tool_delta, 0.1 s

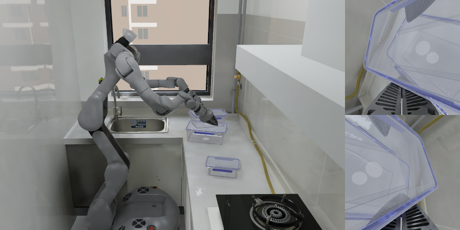R 322 822 2062, 63 65 42, 73 -68 -5, 0. L 262 818 2235, 63 78 -4, -73 57 -38, 0. Base. Camera 978, 0 34 94, 100 0 0

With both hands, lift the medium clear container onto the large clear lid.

R502494503500501500501 L499505504500500500500 B500500500
